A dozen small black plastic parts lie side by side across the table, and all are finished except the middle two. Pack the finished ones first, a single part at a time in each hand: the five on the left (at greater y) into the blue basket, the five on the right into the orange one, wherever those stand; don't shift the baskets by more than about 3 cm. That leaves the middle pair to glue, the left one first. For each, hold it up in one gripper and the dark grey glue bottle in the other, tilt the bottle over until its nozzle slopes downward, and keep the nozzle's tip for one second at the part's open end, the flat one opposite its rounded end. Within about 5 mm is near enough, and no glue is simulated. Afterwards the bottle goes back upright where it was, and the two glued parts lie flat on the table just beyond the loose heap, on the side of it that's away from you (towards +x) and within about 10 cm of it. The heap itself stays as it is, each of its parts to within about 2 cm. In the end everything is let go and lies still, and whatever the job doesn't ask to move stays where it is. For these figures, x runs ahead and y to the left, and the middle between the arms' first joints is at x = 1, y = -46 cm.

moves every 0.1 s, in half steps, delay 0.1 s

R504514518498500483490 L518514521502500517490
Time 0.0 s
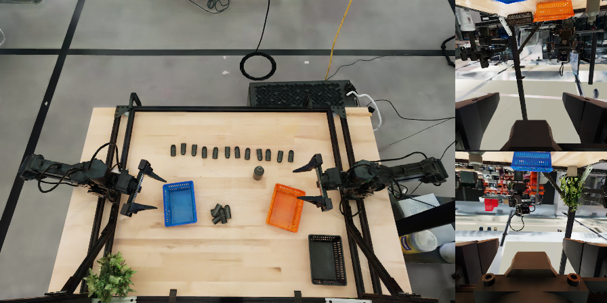C566 R553714313400501491509505401080 L449711306596503473527490596080

R506528535498500467490 L533528544503500531490
R507532541496500461494 L538528551504500539494
R508530539496500461500 L537530548504500539500
R508528539496502461500 L536530550504498541500
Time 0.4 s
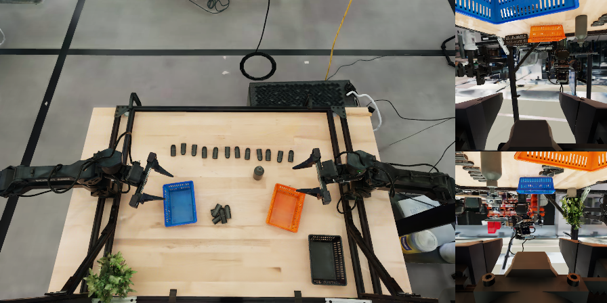C566 R555719320403522492508501400071 L455716314594523475528494596071

R509530537496502459500 L536532550503498540500
R508530539496502459500 L536532550503498540500
R507530541497504460500 L536534550504496541500
R508532539497504460500 L536532550504496541500
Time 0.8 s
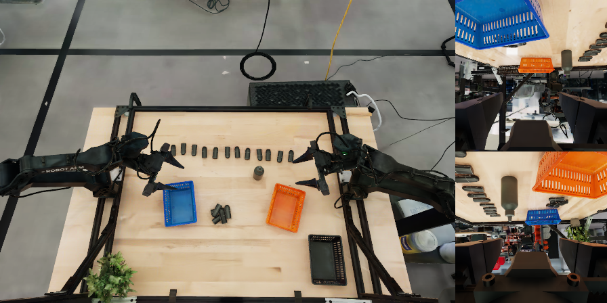C566 R557725328412548492506496400071 L462723324583551476527501596071

R508532539497504460500 L535530552505496540500
R509530542497504460500 L535530552505496540500
R510530540497504460500 L535530552505496540500
R509530542497506460500 L535530552505494540500
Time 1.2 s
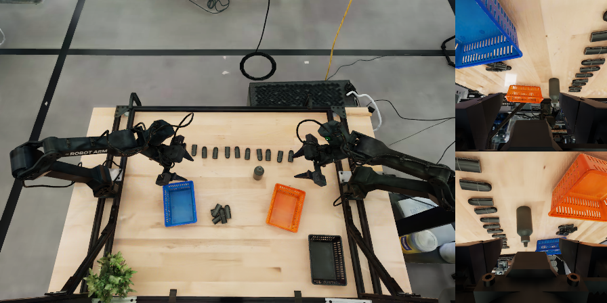C566 R560731335430571493502492400071 L469729333566573480524505597071

R510530540499506461500 L534530553507492541500
R510530540499508461500 L534530553508492539500
R510528540500508459500 L535530552508494539500
R512528541500508459500 L534530551507494541500
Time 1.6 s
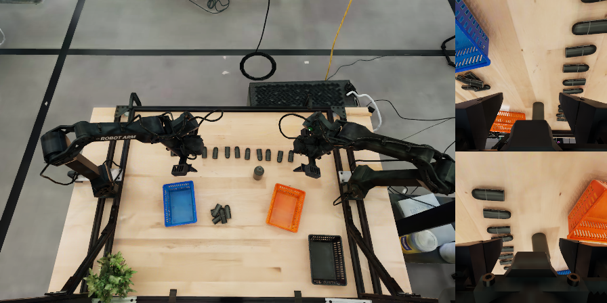C566 R562737343452588494495491401071 L475735344544589486519506598071

R510528540502506460500 L533528552508492539500
R512530541502508460500 L534528551508492539500
R510526540503508463500 L533526548509492537500
R507516524501504478500 L519516531505496524500
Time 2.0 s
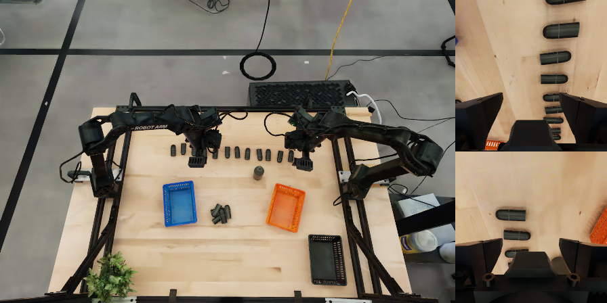C566 R564742351478598497489494401071 L482741354519598493514505599071

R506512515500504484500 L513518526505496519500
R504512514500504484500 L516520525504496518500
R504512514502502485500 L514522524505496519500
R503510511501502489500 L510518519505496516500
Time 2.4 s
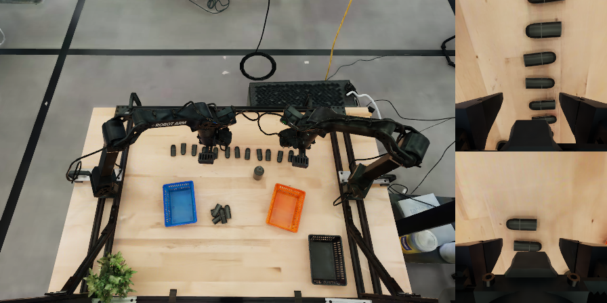C566 R565744354491600498486497401071 L485745359504600496511503599071

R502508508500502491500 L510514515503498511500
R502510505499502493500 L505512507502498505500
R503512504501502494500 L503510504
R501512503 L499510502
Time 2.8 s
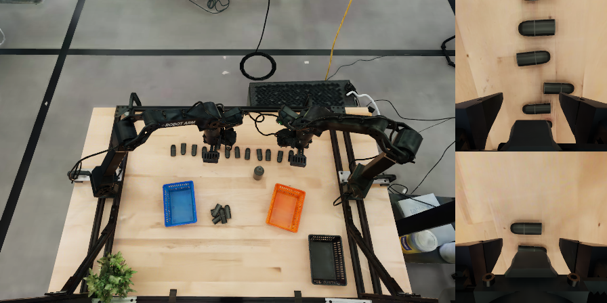C566 R566746356497600498485498401071 L487747361498600498510502600071

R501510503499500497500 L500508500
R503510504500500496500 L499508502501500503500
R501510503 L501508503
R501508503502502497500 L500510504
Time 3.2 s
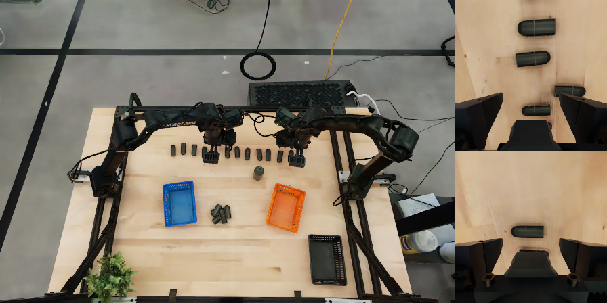C566 R566748356500600498484498401071 L487749361498600498510502600071

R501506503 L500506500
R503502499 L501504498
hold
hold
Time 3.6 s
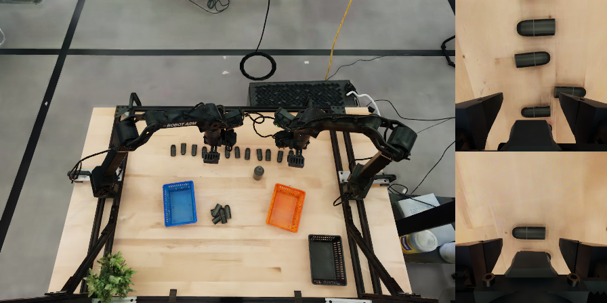C566 R566749357501600499484499401071 L487749362497600498510502600071

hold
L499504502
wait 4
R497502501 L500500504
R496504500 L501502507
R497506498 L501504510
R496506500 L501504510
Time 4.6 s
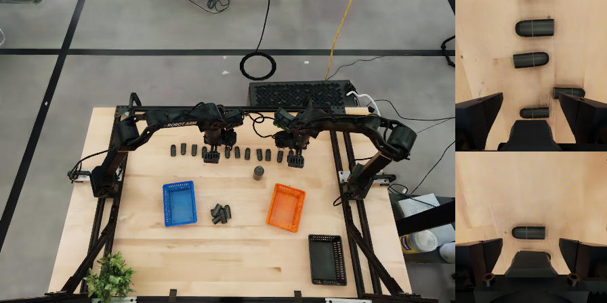C566 R566750356501600499484499401071 L487750362497600498509502600071

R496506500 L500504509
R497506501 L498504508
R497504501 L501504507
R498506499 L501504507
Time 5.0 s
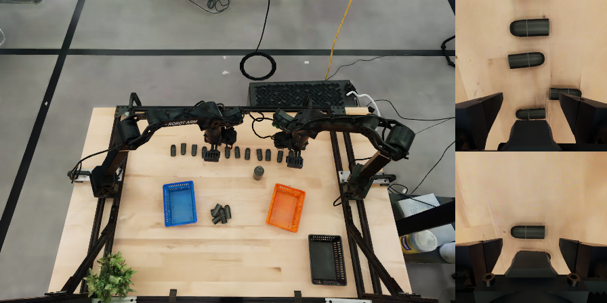C566 R565751356501600499484499401071 L487751364497600498509502600071

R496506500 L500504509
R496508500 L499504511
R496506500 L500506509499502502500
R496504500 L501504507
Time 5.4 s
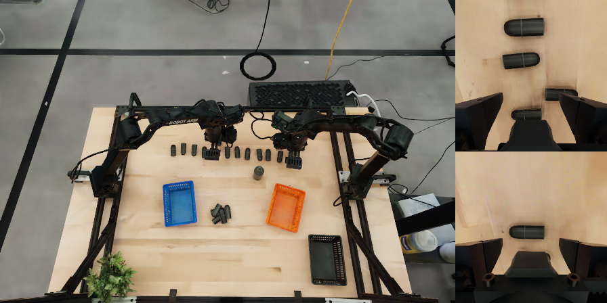C566 R565752356501600499484499401071 L487751366497600498509502600071

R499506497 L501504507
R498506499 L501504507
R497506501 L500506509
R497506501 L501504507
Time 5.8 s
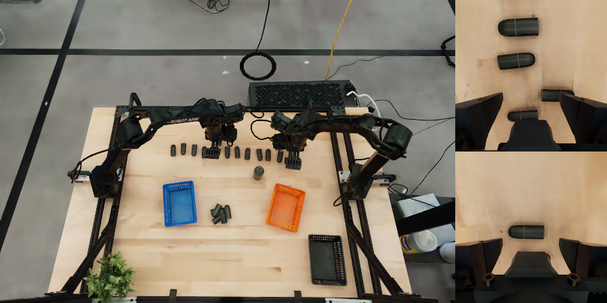C566 R564753356501600499484499401071 L487752367497600498510502599071

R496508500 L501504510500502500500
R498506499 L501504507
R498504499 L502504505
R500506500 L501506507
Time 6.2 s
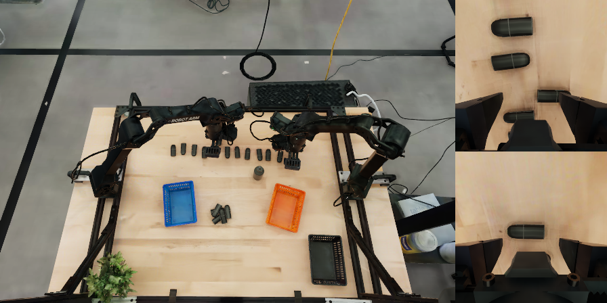C566 R564754356501600499484499401071 L488753369497600498511502599071

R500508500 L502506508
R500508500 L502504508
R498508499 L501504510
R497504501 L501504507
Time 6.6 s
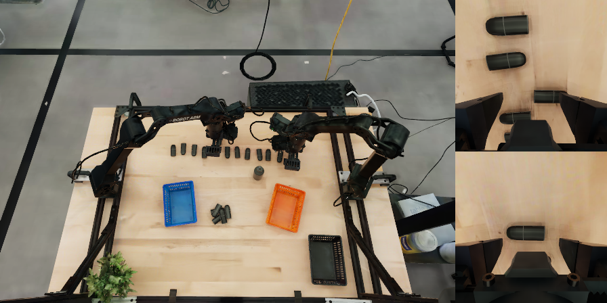C566 R564755356501600499484499401071 L488754370497600498511502599071

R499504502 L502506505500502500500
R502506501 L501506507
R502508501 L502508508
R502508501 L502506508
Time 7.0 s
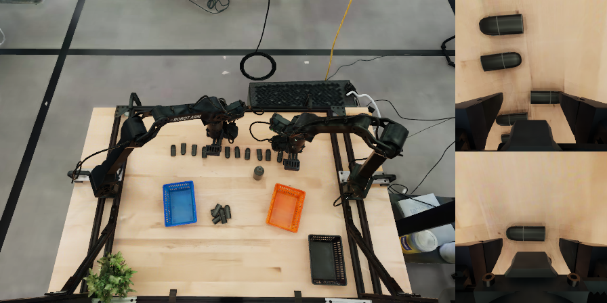C566 R564756356501600499484499401071 L488755372497600498512502599071

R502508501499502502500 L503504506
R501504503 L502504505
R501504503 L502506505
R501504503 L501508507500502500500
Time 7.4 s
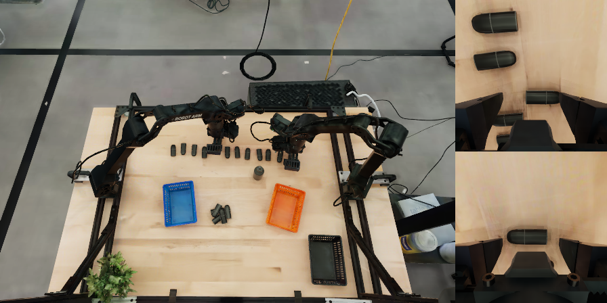C566 R564757357501600499483499402071 L489756373497600498512502599071

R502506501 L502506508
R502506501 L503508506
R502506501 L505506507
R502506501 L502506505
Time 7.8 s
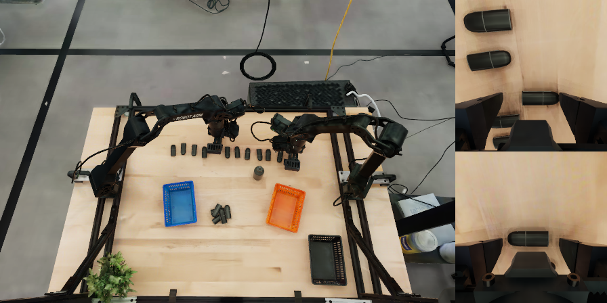C566 R565758357501600499483499402071 L490757374497600498513502599071

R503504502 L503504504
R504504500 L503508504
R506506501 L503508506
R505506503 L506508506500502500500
